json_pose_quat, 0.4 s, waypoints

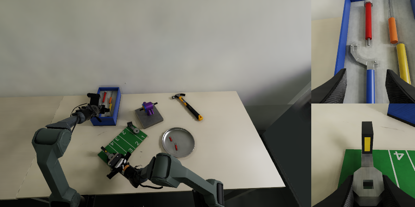R 224 180 29, 60 70 -38, 76 -65 2, 32. L 519 288 124, 71 11 -70, -2 -98 -17, 47. Camera -111 -55 895, 64 -2 -77, -4 -100 0
{"right": {"position": [0.224, 0.180, 0.029], "rotation": [0.224, -0.752, -0.356, -0.507], "gripper": 0.032}, "left": {"position": [0.519, 0.288, 0.124], "rotation": [0.077, -0.921, 0.042, -0.379], "gripper": 0.047}}

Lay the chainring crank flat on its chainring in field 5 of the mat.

{"right": {"position": [0.225, 0.180, 0.023], "rotation": [0.227, -0.754, -0.349, -0.508], "gripper": 0.000}}
